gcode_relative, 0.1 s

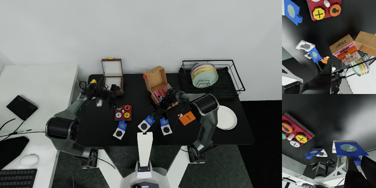R 223 -76 130, -19 46 -87, -72 -67 -20, 16. L 300 118 244, 19 -57 -80, 94 -12 32, 77. Camera -167 10 1078, 51 -2 -86, -5 -100 -1

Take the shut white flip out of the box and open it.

T1 G91 G1 X-1.6 Y-0.4 Z-5.7 A-0.5 B2.3 C-3.4 S0.0
T2 G91 G1 X0.0 Y0.0 Z0.0 A0.0 B0.0 C0.0 S77.9
